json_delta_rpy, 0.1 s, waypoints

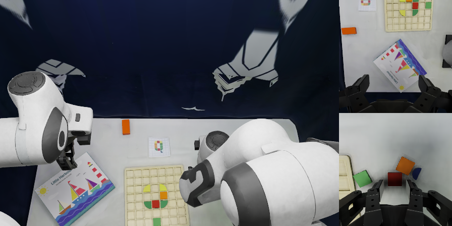R 306 -169 21, 0 0 -100, -2 -100 0, 40. L 321 231 298, -3 -1 -100, -100 1 3, 85. Camera -9 -18 1103, 48 -3 -88, -6 -100 0

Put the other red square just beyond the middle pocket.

{"right": {"position": {"x": 0.7, "y": 0.2, "z": -0.3}, "rotation": {"roll": 0.0, "pitch": 0.0, "yaw": 0.4}}}
